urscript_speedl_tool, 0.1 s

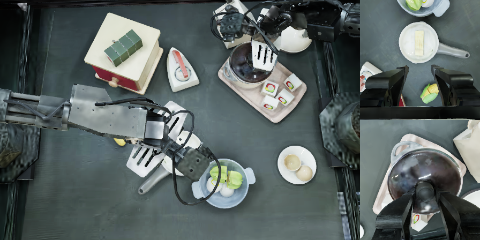R 194 729 351, -11 99 3, 22 0 98, 25. L -29 673 119, 18 98 1, -55 12 -82, 39. Camera 819, 1 97 25, 100 -1 0

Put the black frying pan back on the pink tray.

speedl(in_tool([-0.011, -0.003, 0.012, 0.00, 0.00, 0.00]), a=5) # right
rq_move(179) # right
speedl(in_tool([0.000, 0.000, 0.000, 0.00, 0.00, 0.00]), a=5) # left
rq_move(94) # left
